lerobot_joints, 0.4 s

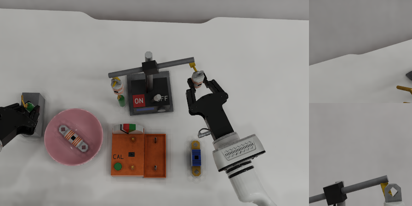R joints -2 110 -138 -75 -136 37 160, 423 -97 226, 91 41 0, 41 -91 0, 26. L joints 0 -55 138 113 19 -13 -86, 358 277 197, 70 -31 -64, -41 -91 -1, 17. Camera 103 -10 1057, 31 1 -95, 3 -100 0
{"right_j1.pos": -1.9, "right_j2.pos": 109.5, "right_j3.pos": -137.9, "right_j4.pos": -75.2, "right_j5.pos": -136.2, "right_j6.pos": 36.6, "right_j7.pos": 160.3, "right_grip.pos": 43, "left_j1.pos": -0.3, "left_j2.pos": -54.9, "left_j3.pos": 138.4, "left_j4.pos": 113.4, "left_j5.pos": 19.3, "left_j6.pos": -13.2, "left_j7.pos": -85.7, "left_grip.pos": 28}

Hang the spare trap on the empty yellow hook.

{"right_j1.pos": 0.4, "right_j2.pos": 110.9, "right_j3.pos": -137.9, "right_j4.pos": -71.6, "right_j5.pos": -136.2, "right_j6.pos": 37.9, "right_j7.pos": 161.4, "right_grip.pos": 0, "left_j1.pos": -0.3, "left_j2.pos": -54.9, "left_j3.pos": 138.4, "left_j4.pos": 113.4, "left_j5.pos": 19.3, "left_j6.pos": -13.2, "left_j7.pos": -85.7, "left_grip.pos": 0}
